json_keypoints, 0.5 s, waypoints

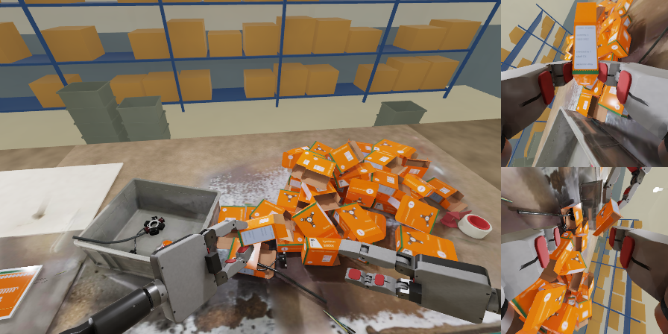R 374 -263 208, 48 80 -37, 19 32 93, 105. L 442 16 231, 70 -62 -35, -59 -24 -77, 42. Base. Camera 75 -1 788, 78 0 -63, 0 -100 0
{"right": {"points": [316.2, -358.9, 252.8, 361.8, -283.1, 150.6, 385.7, -243.8, 266.3]}, "left": {"points": [357.7, 90.4, 272.5, 423.8, 8.5, 206.9, 460.3, 23.1, 254.7]}, "base": [0.0, 0.0, 0.000]}

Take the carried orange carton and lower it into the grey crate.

{"right": {"points": [317.1, -361.2, 257.5, 362.5, -284.6, 155.5, 386.7, -246.0, 272.4]}, "left": {"points": [400.1, 146.2, 318.5, 457.1, 69.5, 239.8, 502.6, 95.3, 271.3]}, "base": [-0.1, -0.2, 0.002]}
